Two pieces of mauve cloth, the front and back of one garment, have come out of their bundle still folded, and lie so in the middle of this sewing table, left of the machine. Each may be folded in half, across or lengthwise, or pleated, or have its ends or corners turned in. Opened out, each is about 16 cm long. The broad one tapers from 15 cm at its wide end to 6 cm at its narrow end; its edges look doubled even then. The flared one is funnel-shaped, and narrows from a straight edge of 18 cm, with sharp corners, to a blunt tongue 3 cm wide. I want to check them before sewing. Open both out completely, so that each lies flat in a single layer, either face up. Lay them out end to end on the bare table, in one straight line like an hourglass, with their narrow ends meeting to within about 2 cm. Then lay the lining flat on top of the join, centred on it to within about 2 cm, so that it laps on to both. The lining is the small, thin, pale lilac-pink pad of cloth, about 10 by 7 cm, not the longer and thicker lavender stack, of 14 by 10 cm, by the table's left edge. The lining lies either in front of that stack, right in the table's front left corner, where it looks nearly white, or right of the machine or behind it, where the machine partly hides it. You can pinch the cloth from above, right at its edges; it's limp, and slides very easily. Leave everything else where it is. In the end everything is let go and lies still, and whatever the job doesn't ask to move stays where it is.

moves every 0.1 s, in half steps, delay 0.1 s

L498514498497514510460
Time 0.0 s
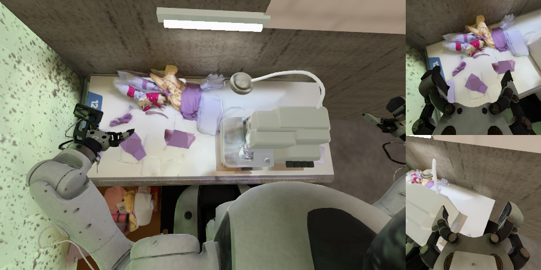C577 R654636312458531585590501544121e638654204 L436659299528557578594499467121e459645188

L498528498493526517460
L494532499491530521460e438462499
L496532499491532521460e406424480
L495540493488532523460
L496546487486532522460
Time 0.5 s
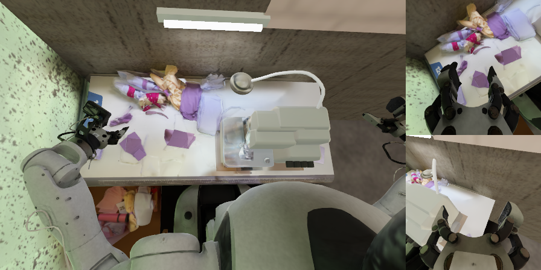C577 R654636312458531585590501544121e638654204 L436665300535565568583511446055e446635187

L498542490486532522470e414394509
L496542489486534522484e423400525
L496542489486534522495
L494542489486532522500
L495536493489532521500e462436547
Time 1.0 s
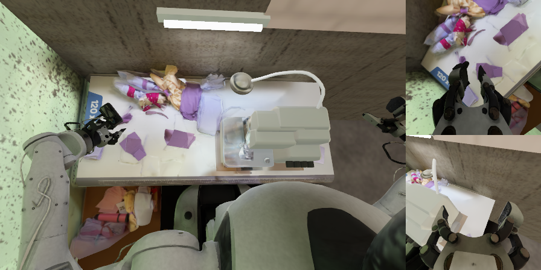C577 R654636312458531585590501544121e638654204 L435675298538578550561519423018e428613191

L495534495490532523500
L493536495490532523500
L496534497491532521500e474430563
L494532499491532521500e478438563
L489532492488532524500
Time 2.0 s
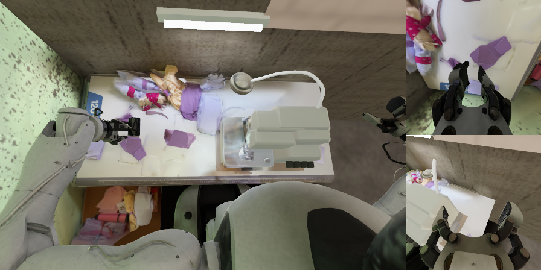C577 R654636312458531585590501544121e638654204 L432693295523596515499516401018e420599215

L498530500491530521500
L500516502496518512500
L499512504497516510500
L494518501494520513500
L500520500494518511500
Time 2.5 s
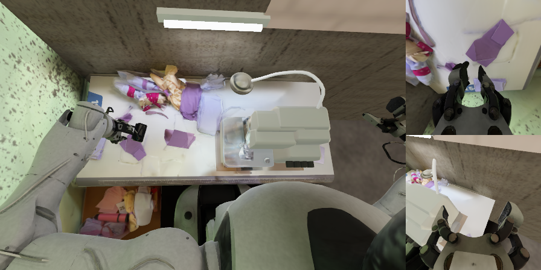C577 R654636312458531585590501544121e638654204 L431699295511599506476509403018e421599222

L500510502497510506500
L500508500497508506500
L498510500497510508500
L498512500497512508500
L498512500497512508500
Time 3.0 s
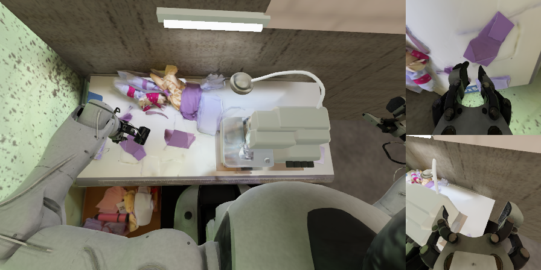C577 R654636312458531585590501544121e638654204 L430702295504600502465503406018e422600226

L498514500497512508500
L502508500497508506500
hold
hold
hold
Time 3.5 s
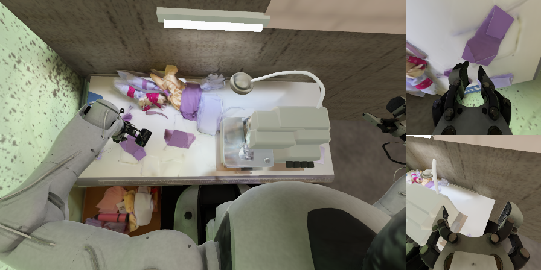C577 R654636312458531585590501544121e638654204 L430704295500600500459500409018e423600229

hold
L502516500
L502528502
L500530500
L498524500
L498520500
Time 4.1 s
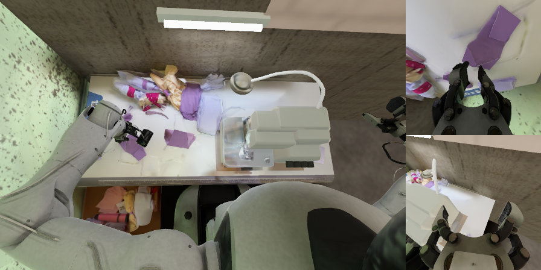C577 R654636312458531585590501544121e638654204 L431709296500600500459500409018e424602231

L498518500
L498516500e502494512
L498514502e502492514
L495510503
L497510504
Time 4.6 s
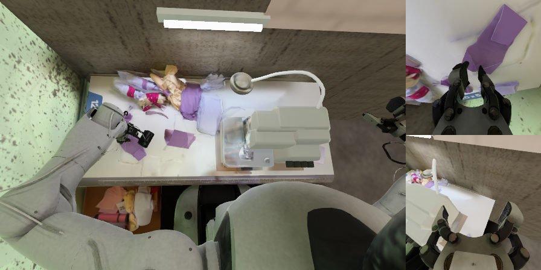C577 R654636312458531585590501544121e638654204 L431712296500600500458500409018e425603233

L498506502
hold
hold
hold
hold
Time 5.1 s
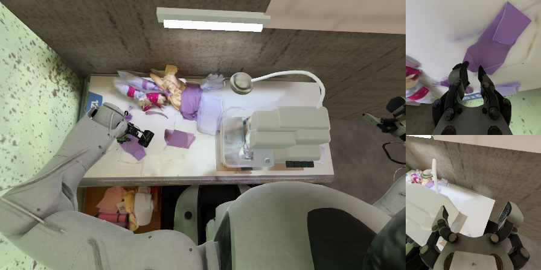C577 R654636312458531585590501544121e638654204 L430713296500600500459500409018e425603233

hold
hold
hold
L500500500500500500481
L500500500500500500481
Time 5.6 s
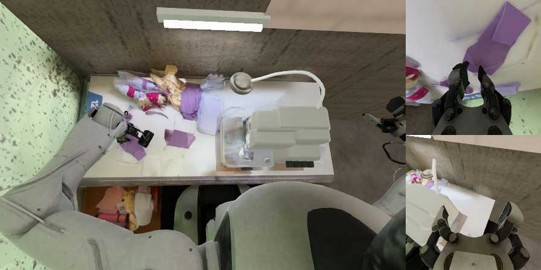C577 R654636312458531585590501544121e638654204 L430713296500600500458500409013e425603233

L502500500500500500492
L500500500500500500492
L500500500500500500492
hold
hold
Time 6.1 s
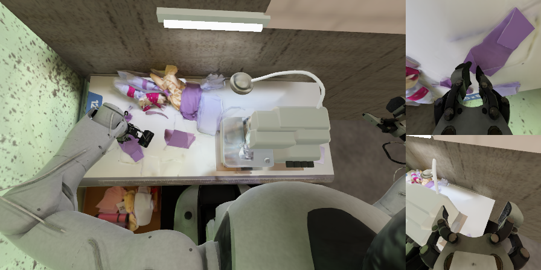C577 R654636312458531585590501544121e638654204 L430713296500600500459500409008e425603234

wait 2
L504486503493512507492
L507470507486522514492
L517466519483526516492
L517470519481526515492
L507472517479524519492
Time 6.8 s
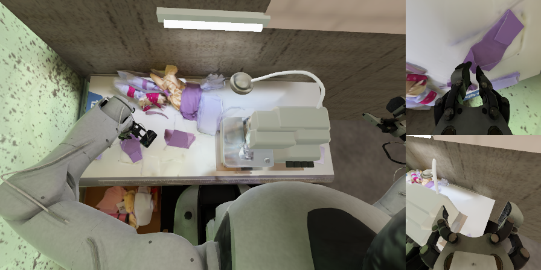C577 R654636312458531585590501544121e638654204 L433709297489599488444484419008e429598244

L503476519479522519492
L505478519479524519492
L507480519479524519492
L504486513488514512492
L497494508497504506492
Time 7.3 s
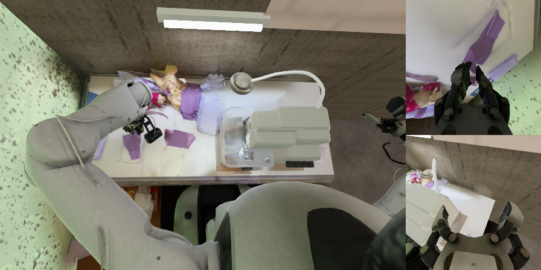C577 R654636312458531585590501544121e638654204 L436704300473593475435463434008e440590262

L494498499
hold
hold
hold
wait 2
L504496501494508513492
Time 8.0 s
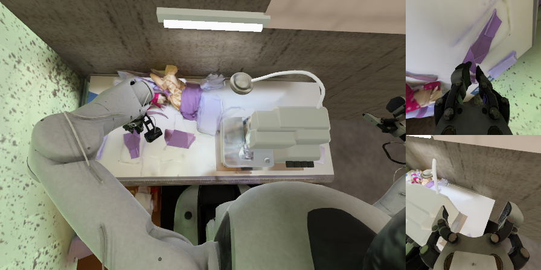C577 R654636312458531585590501544121e638654204 L435704301472592474435462434008e444589265

L508492501488516524492
L505486507485524530493
L499486506487522532493
L503488505487522532493e617496552
L503488507487522532493
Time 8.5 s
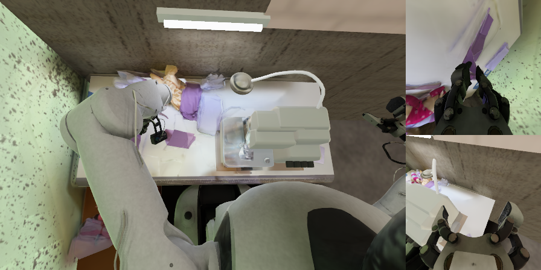C577 R654636312458531585590501544121e638654204 L438702300449581470437442449008e463586277

L503490509485522532493
L507496505483518532493
L514500504483516532493e627564505
L515502508481514533493
L513504510481514531493
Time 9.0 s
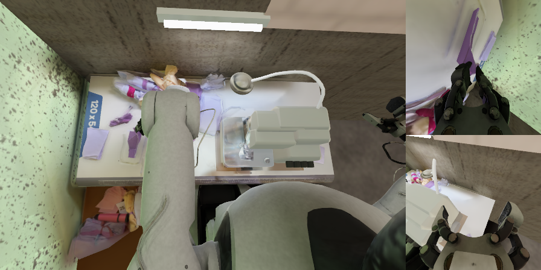C577 R654636312458531585590501544121e638654204 L441700301425558468450419468008e491595282

L511508508486512524493
L509506505489510521493
L509504505489508519493
L512506504489508519493
L512508504489508517493
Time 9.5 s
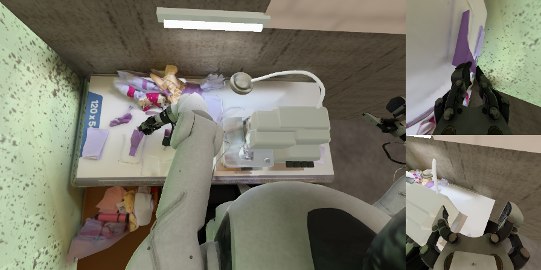C577 R654636312458531585590501544121e638654204 L444700302413537468467407482007e504614276

L510510503492508513493
L503506505497506508493
L498504502
L496500501
hold
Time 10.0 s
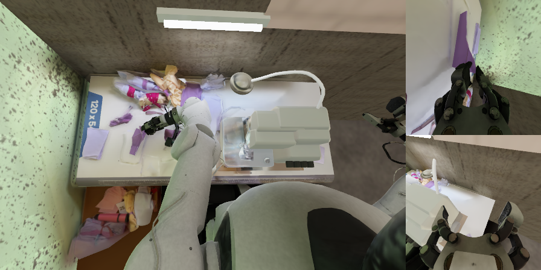C577 R654636312458531585590501544121e638654204 L446701303409529470474404487007e503625270

L496500499
L496500499
hold
hold
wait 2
L489482492504496486493
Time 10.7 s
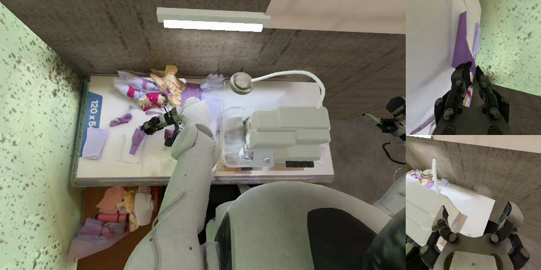C577 R654636312458531585590501544121e638654204 L445701303409529470474404487007e503622271

L480462487510494473493
L482442485515490468493e493318570
L482442483515490466494
L475450480513488468494
L473458478513486470494
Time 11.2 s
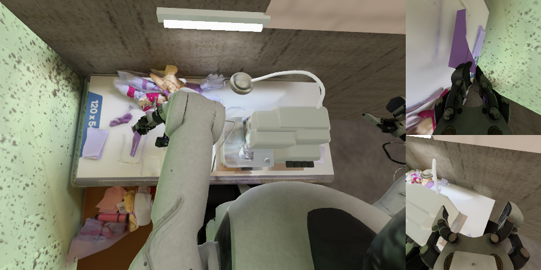C577 R654636312458531585590501544121e638654204 L439693299420552470453415477007e500592282

L469460479513488470494e462402498
L467460479513488470494e465410491
L473468490508492487494
L488484496
hold
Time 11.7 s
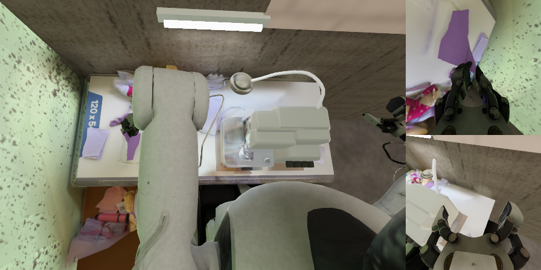C577 R654636312458531585590501544121e638654204 L432685295436571470438429466007e491572282

hold
hold
hold
hold
hold
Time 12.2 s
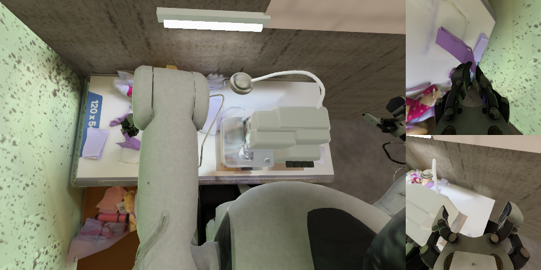C577 R654636312458531585590501544121e638654204 L433685295436571470438429465007e491571282

hold
hold
hold
hold
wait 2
L505500491514508502494
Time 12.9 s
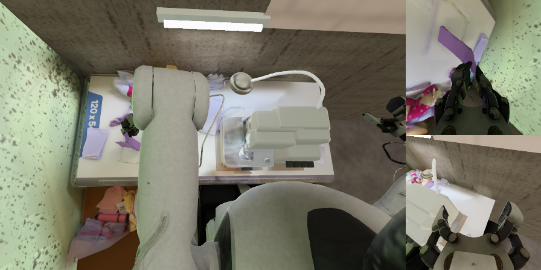C577 R654636312458531585590501544121e638654204 L433685295436571470438429465006e491570282

L509498479526518502494
L514496462526518500494
L512496463528518500494
L512496463528520502494
L512496461528520502494
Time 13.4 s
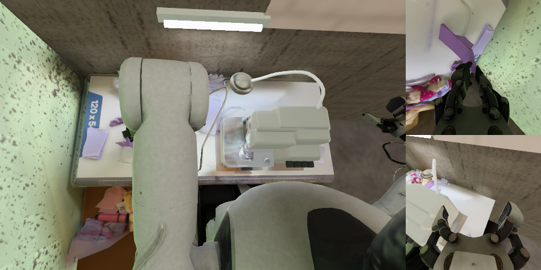C577 R654636312458531585590501544121e638654204 L435685291431573499434437459006e490562279

L512500459529516498494
L513500457529512496494
L509502457527510496494
L506506458523506495495
L503506464517504495495
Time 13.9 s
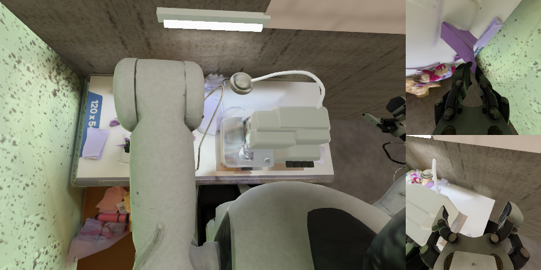C577 R654636312458531585590501544121e638654204 L438684283435570530427451453006e489563280

L501504478509502497495
L501504482507502497495
L502504486511502496495
L499504480509502497495
L501504482509502497495
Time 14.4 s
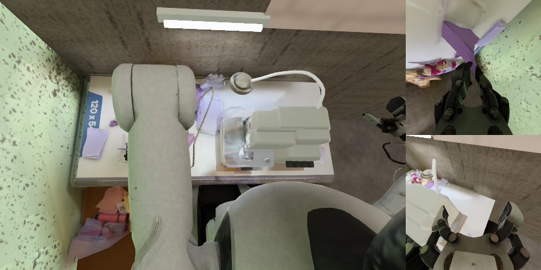C577 R654636312458531585590501544121e638654204 L439684279438568540424459450006e486568281

L501504482510502498495
L501504482510502498495
L500504484
L500504490
hold
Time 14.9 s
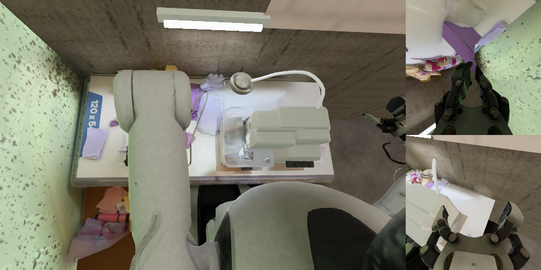C577 R654636312458531585590501544121e638654204 L439685276440565546422464449006e485573282

hold
hold
hold
hold
hold
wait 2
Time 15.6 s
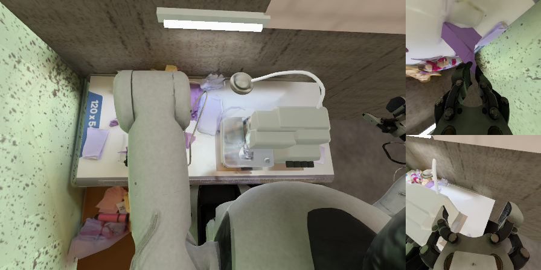C577 R654636312458531585590501544121e638654204 L439685276440566545422464448003e485573282

hold
hold
hold
hold
hold
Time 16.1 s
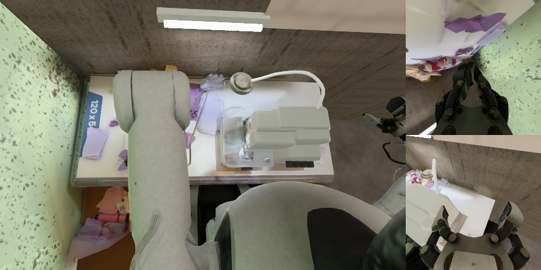C577 R654636312458531585590501544121e638654204 L439685276440565546422464448000e485573282

hold
hold
hold
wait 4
L496508499491510495518
L492516497479520489518
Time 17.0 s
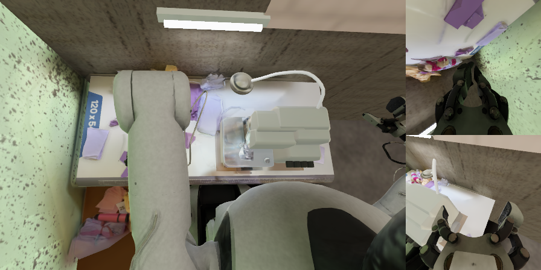C577 R654636312458531585590501544121e638654204 L439686276441567546421465450002e485573282

L487512494477524490513
L486510496479524491500
L487514494477522490500
L486514498477524490500
L488512500479524489500
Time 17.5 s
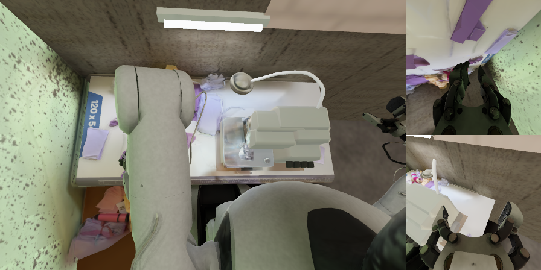C577 R654636312458531585590501544121e638654204 L438691274461583540408467479016e485570281

L486512498479524489500
L486514500477524490500
L486514498477524490500
L488514498479524491500
L486516496477524490500
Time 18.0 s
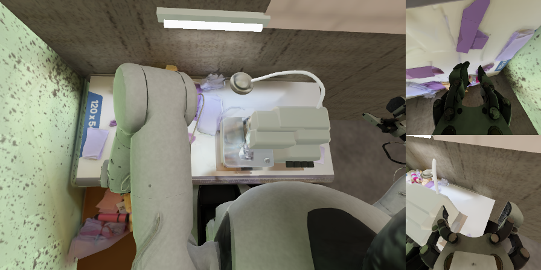C577 R654636312458531585590501544121e638654204 L436695273478593529403476503016e485570281

L486516498477524488500
L486516500479524491500
L488508498488514496500
L492508499489512494500
L495510495485514492500
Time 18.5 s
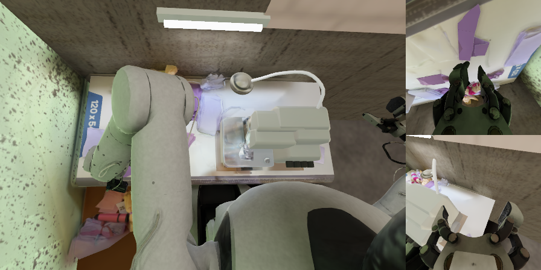C577 R654636312458531585590501544121e638654204 L434699272492599514404489526016e484574282

L490510500487514494500
L492510497487514494500
L492512497487514494500
L492512499487514494500
L494508499491510495500
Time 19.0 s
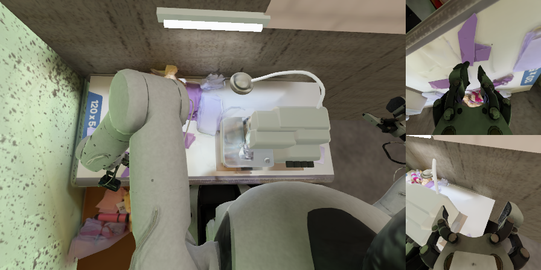C577 R654636312458531585590501544121e638654204 L433702271500600502408499539016e482576282

L496502501496504499500
hold
hold
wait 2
L503518505
L505532505
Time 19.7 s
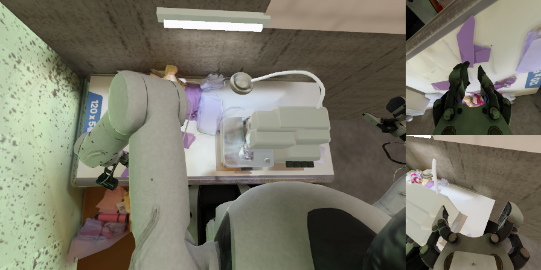C577 R654636312458531585590501544121e638654204 L432703271500600500409500541016e481578282

L507536505500502498500
L504528503
L502522502
L502518500
L502516500
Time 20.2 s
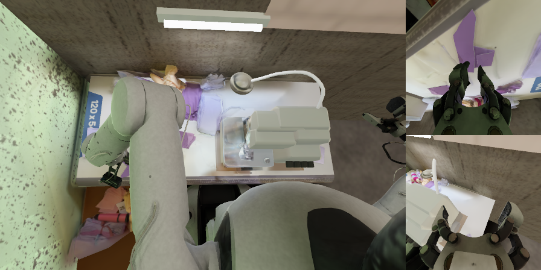C577 R654636312458531585590501544121e638654204 L433710272500600500409500542016e480583282

L502514500
L500514500
L500514500
L500514500
L500508500
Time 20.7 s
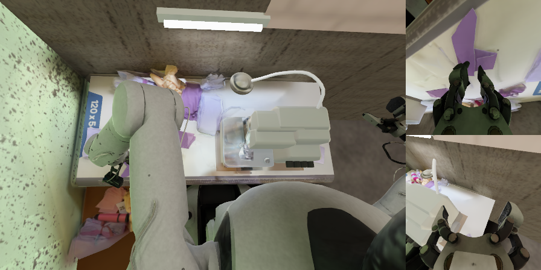C577 R654636312458531585590501544121e638654204 L433713273500600500409500542016e479585282

hold
hold
hold
hold
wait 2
L500500500500502500483
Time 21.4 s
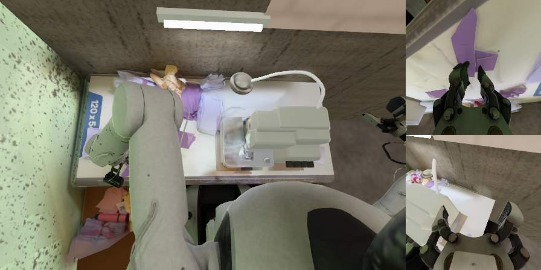C577 R654636312458531585590501544121e638654204 L433714272500600500409500542016e479586282

L500500500500502500483
L502500500500500500490
L502500500500500500490
L502500500500500500490
hold
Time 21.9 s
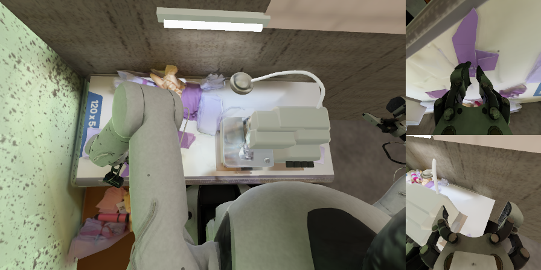C577 R654636312458531585590501544121e638654204 L433714272500600500409500542011e479586282

hold
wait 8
L514496514500488500490
L526490526500476500490
L523492524500484498490
L519496521500486500492
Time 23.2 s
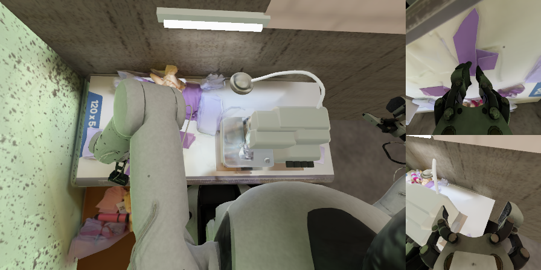C577 R654636312458531585590501544121e638654204 L437713275500600500405500533008e480583282

L517498521500480502493
L521498523502482500493
L510498514502492500493
L506498511500494500493
L506498511500490500493
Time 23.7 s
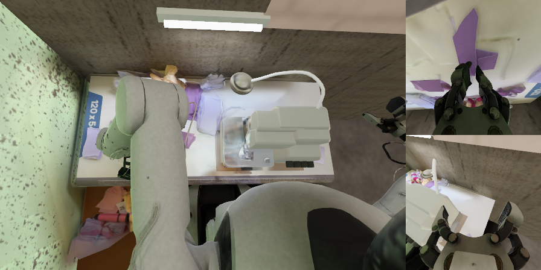C577 R654636312458531585590501544121e638654204 L441713279500600499402500520008e482581282

L508498515502490500493
L506498511502492500493
L504498511500492500493
L504498511500492500493
L504498513502492500493
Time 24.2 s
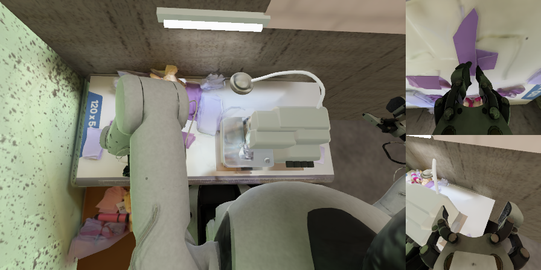C577 R654636312458531585590501544121e638654204 L444713281501600499401501512008e481579282

L499498506500458502493
L496498501500424502493
L497498504502414500493
L499498504502414498493
L499498504502414498493e431476477
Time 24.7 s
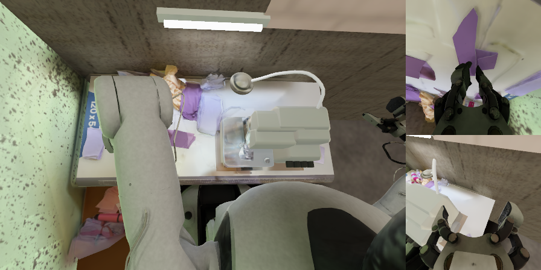C577 R654636312458531585590501544121e638654204 L444713281500600499409499459008e474575280

L499498504500414498493e429480473
L501498506502414498493
L499498506502414500493
L497498504502414500493
L497498504502414498493e437496464
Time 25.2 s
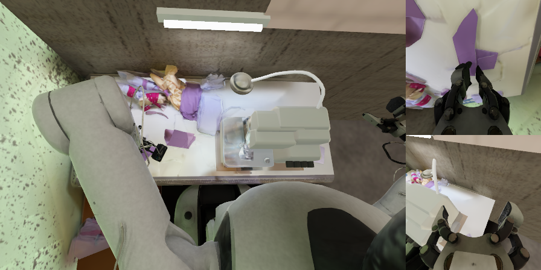C577 R654636312458531585590501544121e638654204 L445713281500600499467499406008e459572274

L497498504500414498493e435498460
L499500504502412498493
L499500504502414500493
L498500498500414500493
L498498500500414500493e448510456
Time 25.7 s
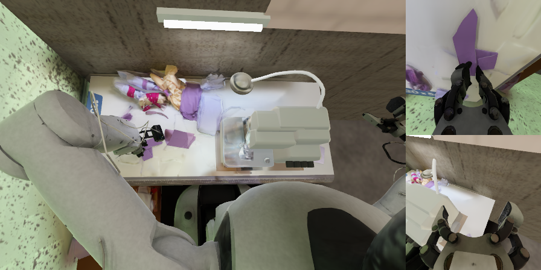C577 R654636312458531585590501544121e638654204 L445713282500600500546500411008e446572266

L498498500500414500493e447514451
L500500500500414498493
L500502498500414498493
L496502497500414500493
L497502495500414500493e459526449
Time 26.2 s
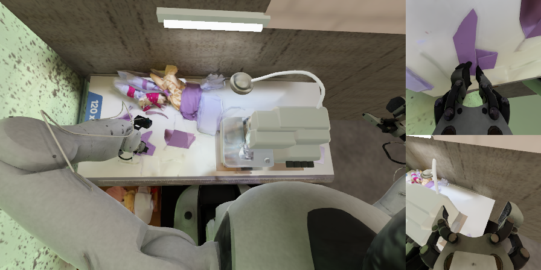C577 R654636312458531585590501544121e638654204 L445712283500600500598500480008e435575256

L499502496500450498493e471520463
L503502494499488496493
hold
L494502497
L496502497
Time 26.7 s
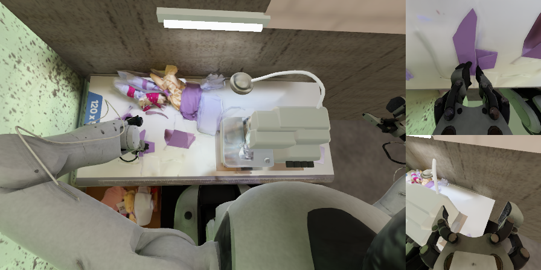C577 R654636312458531585590501544121e638654204 L445712283501600500600499501008e431577250

L496500497
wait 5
L494488499500500486493
L490476500501500470493
L473474502503496466493
L471476502503496466493
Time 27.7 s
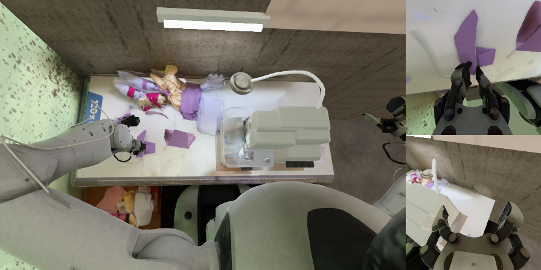C577 R654636312458531585590501544121e638654204 L445709282516599499599484500008e429577246

L469482501501496468493
L469488501499496467493
L468492499499498465493
L466494499501498468493e498552500
L458502498501498470493e507570509
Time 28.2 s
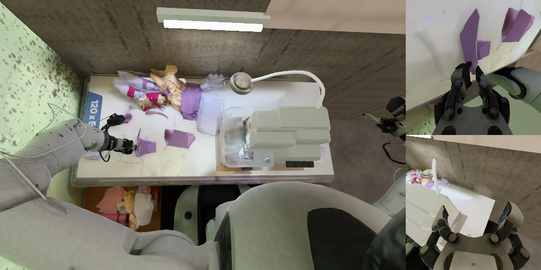C577 R654636312458531585590501544121e638654204 L439704283548588500588452500008e426584242

L454506499499496465493
L448522494497498479493
L451534492499500494493
L464526497501498494493
L473518502503496494493e533600483
